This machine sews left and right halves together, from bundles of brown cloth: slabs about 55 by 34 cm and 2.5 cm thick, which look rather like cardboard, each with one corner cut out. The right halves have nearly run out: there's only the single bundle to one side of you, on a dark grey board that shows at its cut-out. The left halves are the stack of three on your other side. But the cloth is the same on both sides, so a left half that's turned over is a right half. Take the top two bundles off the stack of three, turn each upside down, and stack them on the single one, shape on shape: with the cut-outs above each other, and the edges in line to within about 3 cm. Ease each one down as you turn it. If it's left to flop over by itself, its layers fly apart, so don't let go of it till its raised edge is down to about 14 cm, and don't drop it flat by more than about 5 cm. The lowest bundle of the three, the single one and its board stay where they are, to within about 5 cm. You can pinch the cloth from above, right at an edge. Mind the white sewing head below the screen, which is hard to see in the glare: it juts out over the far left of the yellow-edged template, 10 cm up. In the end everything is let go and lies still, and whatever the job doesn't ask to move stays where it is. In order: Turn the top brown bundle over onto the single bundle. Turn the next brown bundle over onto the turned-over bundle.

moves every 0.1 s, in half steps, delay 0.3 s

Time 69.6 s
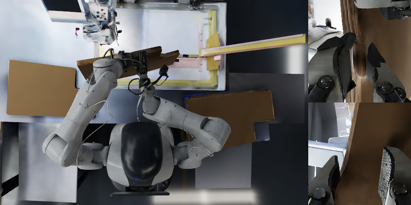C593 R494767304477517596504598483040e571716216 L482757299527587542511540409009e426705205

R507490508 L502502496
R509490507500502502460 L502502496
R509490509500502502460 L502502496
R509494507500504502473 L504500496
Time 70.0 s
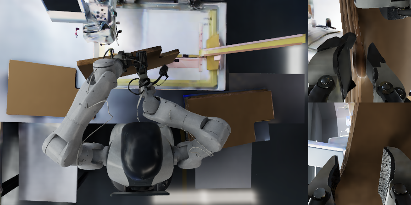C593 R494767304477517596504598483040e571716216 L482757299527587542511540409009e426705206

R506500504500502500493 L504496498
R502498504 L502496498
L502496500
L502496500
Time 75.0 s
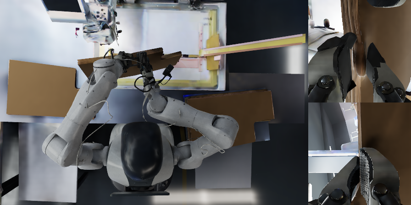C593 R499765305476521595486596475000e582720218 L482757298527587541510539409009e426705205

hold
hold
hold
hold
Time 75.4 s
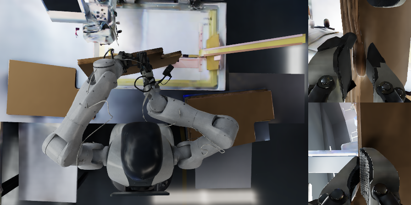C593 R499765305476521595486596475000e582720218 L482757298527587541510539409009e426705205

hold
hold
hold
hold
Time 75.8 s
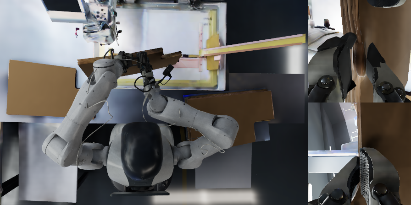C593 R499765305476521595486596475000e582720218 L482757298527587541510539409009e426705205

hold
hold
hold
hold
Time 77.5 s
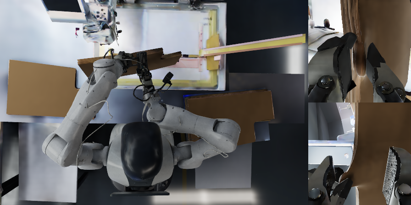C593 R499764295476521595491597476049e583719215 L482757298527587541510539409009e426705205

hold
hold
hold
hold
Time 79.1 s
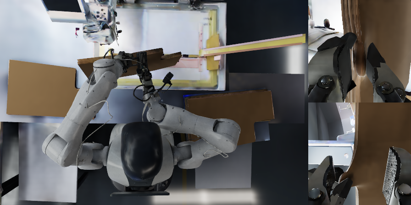C593 R499764295476522595491597476049e583719215 L482757298527587541510539409009e426705205

hold
hold
hold
hold
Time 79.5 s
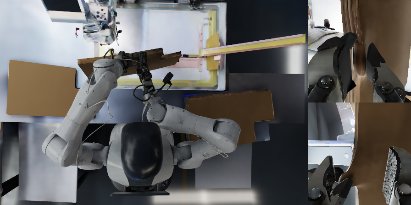C593 R499764295476522595491597476049e583719215 L482757298527587541510539409009e426705205

hold
hold
hold
hold
hold
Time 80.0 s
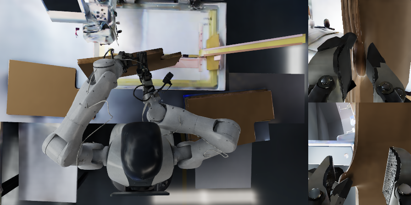C593 R499764295476522595491597476049e583719215 L482757298527587541510539409009e426705205

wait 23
R499502508500502498500
R497504518
R494506531
R493508537
R495506535
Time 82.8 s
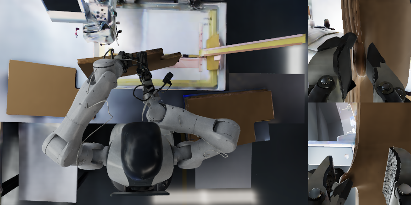C593 R499764296476521595491597476049e583719215 L482757298527587541510539409009e426705205

R496506530e498512520
R497504518e501510516
R499504510
R498500506498500500460
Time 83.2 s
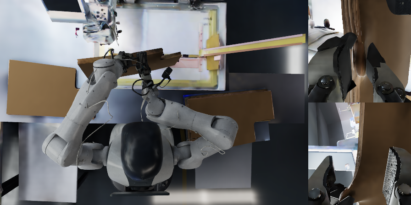C593 R498764302477522595492597476049e581720218 L482757298527587541510539409009e426705205

R500500504498500500460
R500500502500500500463
R500502500500500500482
R500506500500500500491
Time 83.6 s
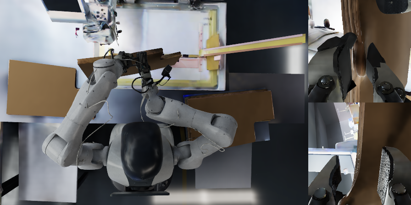C593 R498765304477522595492597475028e581721220 L482757298527587540510539409009e426705206

R500506500500500498492
R500506500498500498492
R500506500
R500506498
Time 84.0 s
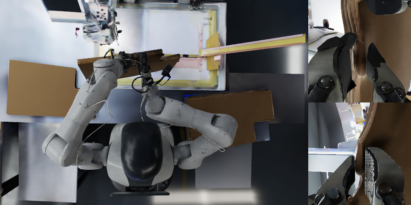C593 R498764304477522595491597476009e581721219 L482758298527588540510539408009e426705206

R500506498
R500506498
R500506498
R500506498
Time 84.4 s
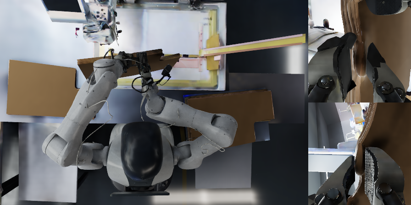C593 R498764304477522595491597476009e581721219 L482758298527587540510539408009e426705206

R500506500
R500506500
R500506498
R500506498
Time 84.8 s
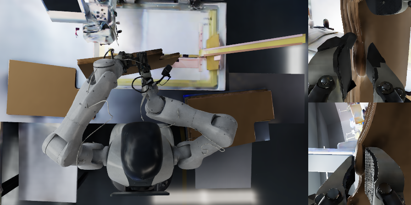C593 R498764304477522595491597476009e581721219 L482758298527587540510539409009e426705206

R500506500
R500506500
R500506498
R500506498
R500506500
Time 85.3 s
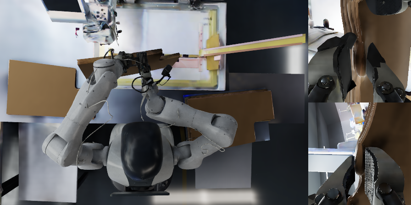C593 R498764304477522595491597476009e581721219 L482758298527587540510539409009e426705206

R500506500
R500506498 L500498500500500500524
R500506498 L502498500500500500524
L502506496498500500518
R500492504 L500518494
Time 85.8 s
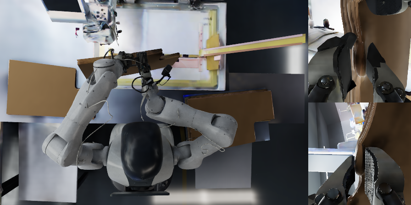C593 R498764304477522595492597475009e581721219 L482757299527587541510540409011e426705206

R500492504 L500516496
R500492502 L500510498
R500494502 L500506498
R498494500 L498496494
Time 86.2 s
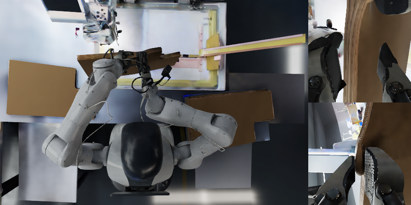C593 R498766304477524594493596474009e581721220 L483756299528587541511540409032e426705205

R498494500 L495488492
R498496500 L485476489502500500500
L477468486506500500500e457504491
L461476485510500499500e435508485
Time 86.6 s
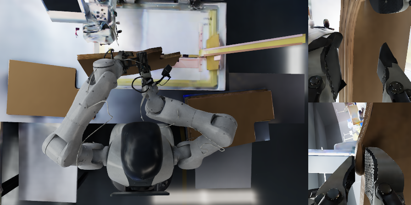C593 R498765304477523595492596474009e581721220 L483757298527587540510539408032e425705205

L457486485512502499500
L447494484516500501500
L438496483518500501500
L447498484514500501500e430522473
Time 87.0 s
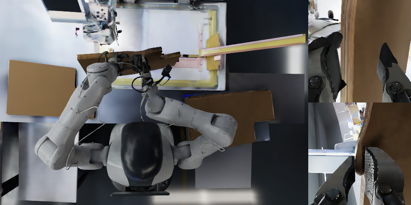C593 R498765304477523595492596474009e581721220 L476753295527586544510543410032e417706202

L461498489510500499500e441524485
L483498493506502498500
L494498496
L500496498
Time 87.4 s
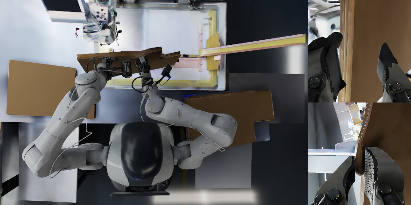C593 R498765304477523595492596475009e581721220 L465752293525581553510553416032e406708196

L500496500
L500496500
L500496500
hold
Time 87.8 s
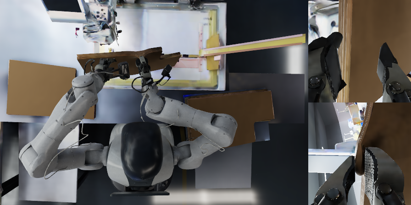C593 R498765304477523595492596475009e581721220 L464753292526580554509554416032e402710195

hold
hold
hold
hold
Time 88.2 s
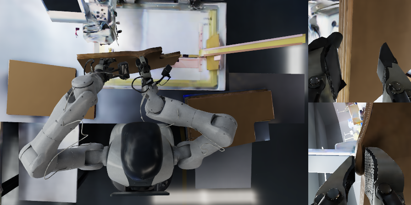C593 R498765304477523595492596475009e581721220 L464752292526580555509554416032e402710195

hold
hold
hold
hold
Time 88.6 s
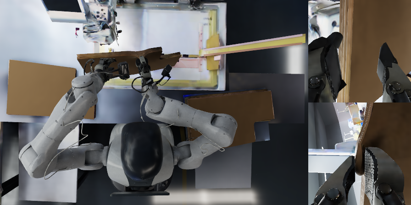C593 R498765304477523595492596475009e581721220 L464752292526580555510554417032e402710195

hold
hold
hold
hold
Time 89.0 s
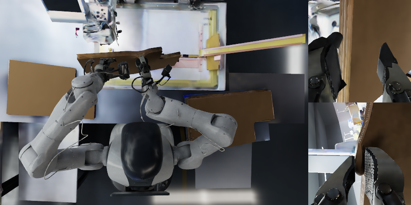C593 R498765304477523595492596475009e581721220 L464752292526580555510554417032e402710195

hold
hold
hold
hold
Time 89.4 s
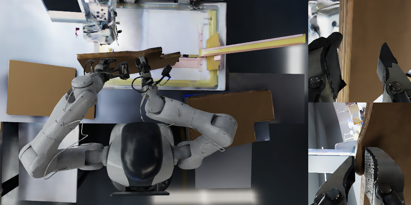C593 R498765304477523595492596475009e581721220 L464752292526580555510554417032e402710195

hold
hold
hold
hold
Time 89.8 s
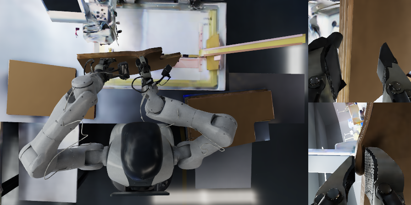C593 R498765304477523595492596475009e581721220 L464752292526580555510554417032e402710195

hold
hold
hold
hold
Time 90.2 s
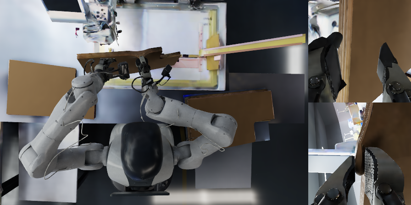C593 R498765304477523595492596475009e581721220 L464752292526580555510554417032e402710195

hold
hold
hold
hold
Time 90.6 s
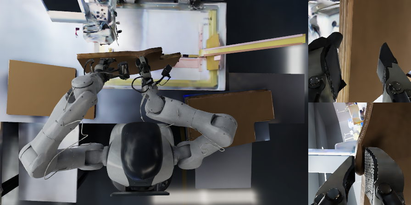C593 R498765304477523595492596475009e581721220 L464752292526580555510554417032e402710195

hold
hold
hold
hold
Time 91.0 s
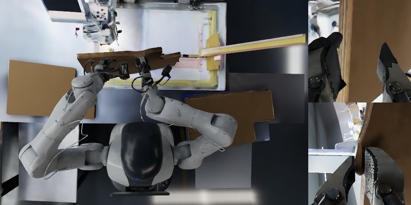C593 R498765304477523595492596475009e580721219 L464752292526580555510554417032e402710195

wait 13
Re486482481
Re471466462
R504498502e460458453
R504498502e463466457
R504496502
R504498502
R504500502
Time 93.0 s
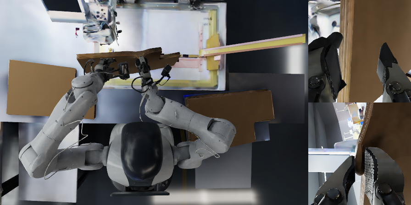C593 R497765304477523594492596474009e576716215 L464752292526580555510554417032e402710195

hold
hold
hold
R506500498502500502492
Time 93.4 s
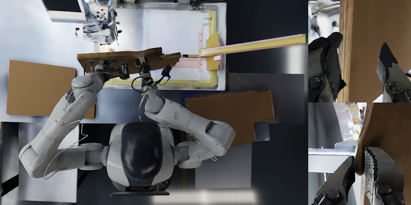C593 R497765304477523595492596475009e574714212 L464752292526580555510554417032e402710195

R510500497
R528498494500502498492e539514505
R545494490500504496492e554518500
R569494487496508498492
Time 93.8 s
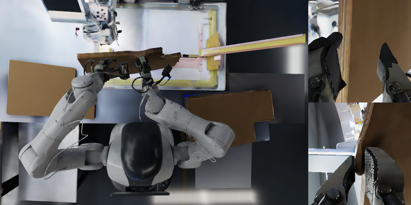C593 R498765304477522595492597476009e575714211 L464752292526580555510554417032e402710195

R583492482494510494492
R611486479496512494492
R629486476496512496492e609542435
R652488472496510498492e634572417
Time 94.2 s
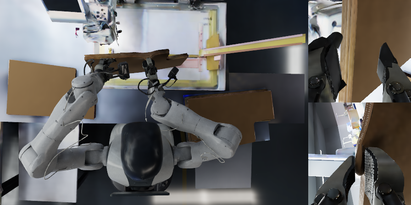C593 R508764301481524595495597474009e585717208 L464752292526580555510554417032e402710195

R666490469496508502492
R678490466496506506492
R680490464497504508492
R678492466497500510492
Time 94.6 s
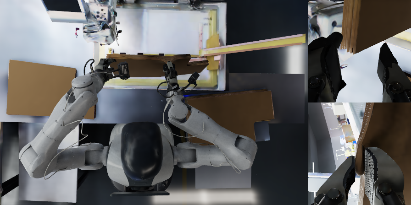C593 R535763297489529595499596471009e605728194 L464752292526580555510554417032e402710195

R670488467499496512492
R684486472497488510492e485780515
R729490472495490510492e484620401
R731514476495502510492e486548369
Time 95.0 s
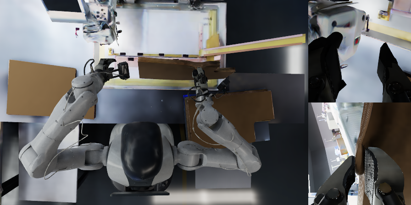C593 R569763290493534594499594466009e627766180 L464752292526580555510554417032e402710195

R703534474490504503492e488516377
R664534473490506501492e490502400
R612530475490506499492e493494430
R555520484492506499492e497492466
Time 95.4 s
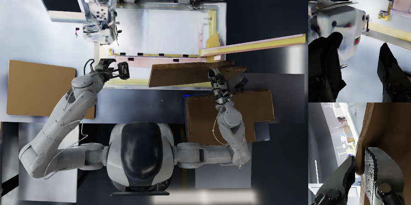C593 R587758289484530594496595469009e627792180 L464752292526580555510554417032e402710195

R508510495
R492504499
R492500499
R492500499
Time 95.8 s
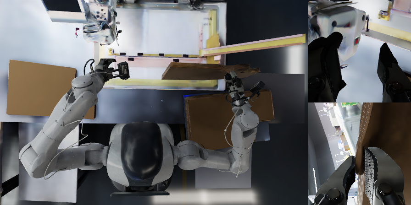C593 R606762286488534593495594465009e626792169 L464752292526580555510554417032e402710195

R494500498
R494500498
R496500498
hold
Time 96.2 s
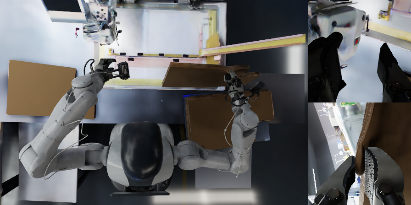C593 R605762286488534593495594465009e626792169 L464752292526580555510554417032e402710195

hold
hold
hold
hold
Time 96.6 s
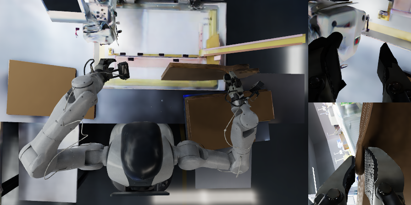C593 R605762286487534593495594465009e626792169 L464752292526580555510554417032e402710195

hold
hold
hold
hold
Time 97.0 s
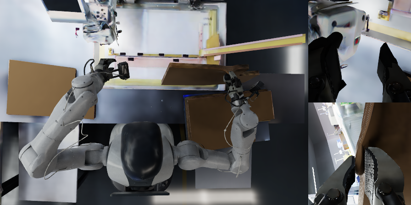C593 R605762286487534593496594465009e626792169 L464752292526580555510554417032e402710195

hold
hold
hold
hold
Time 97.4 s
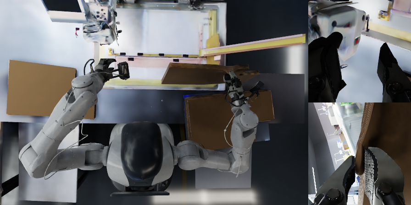C593 R605762286487534593496594465009e626792169 L464752292526580555510554417032e402710195

hold
hold
hold
hold
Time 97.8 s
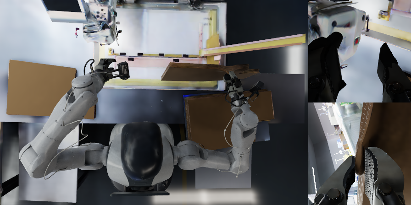C593 R605762286487534593496594465009e626792169 L464752292526580555510554417032e402710195

hold
hold
hold
hold
